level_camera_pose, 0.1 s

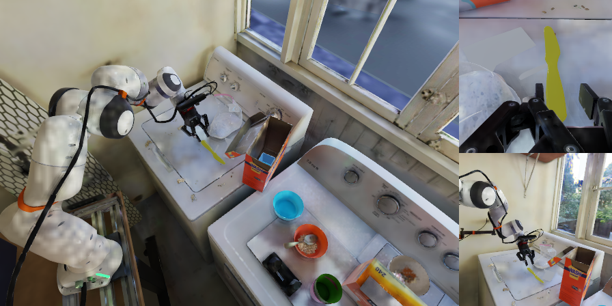R -124 868 710, 49 64 -59, -77 1 -63, 45. Camera 923, 0 81 58, 100 0 0
R469717427549564441423501437045

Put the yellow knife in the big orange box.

R469717427548564441422501437044
